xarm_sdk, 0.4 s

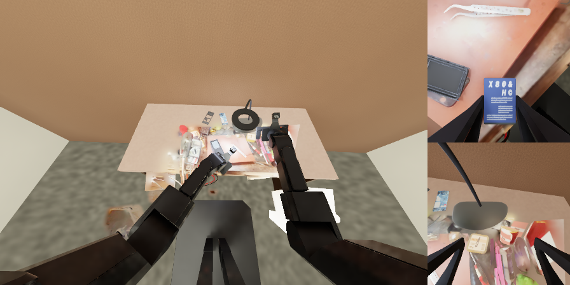R 604 -269 171, 85 -10 -52, -2 -99 16, 99. L 452 -44 33, 27 -32 -91, -76 -65 1, 43. Base. Camera 217 25 683, 50 -1 -87, 0 -100 1
right.set_servo_cartesian([603.9, -269.0, 171.5, 163.2, -56.8, 13.1])
right.set_gripper_position(845)
left.set_servo_cartesian([451.8, -43.5, 32.9, 179.5, -24.7, -49.1])
left.set_gripper_position(367)
base.move(0.0, 0.0, 0.0)

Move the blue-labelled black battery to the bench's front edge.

right.set_servo_cartesian([603.9, -269.0, 171.5, 163.3, -56.7, 13.1])
right.set_gripper_position(842)
left.set_servo_cartesian([454.1, -51.3, 26.4, 180.0, -25.3, -49.6])
left.set_gripper_position(315)
base.move(-0.2, -0.2, 0.0)
